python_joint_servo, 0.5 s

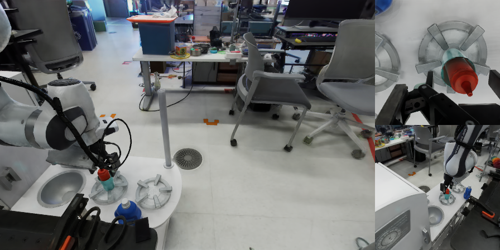R joints 0 61 0 -108 0 169 1, 563 -1 97, 0 0 -100, 2 100 0, 74. Camera 194 -351 622, 79 11 -60, 14 -99 1
arm.servo_j([-0.001, 1.059, -0.003, -1.877, -0.001, 2.947, 0.012])
arm.gripper.move(0.074)

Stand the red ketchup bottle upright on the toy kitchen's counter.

arm.servo_j([0.005, 1.062, -0.004, -1.868, -0.001, 2.934, 0.020])
arm.gripper.move(0.003)
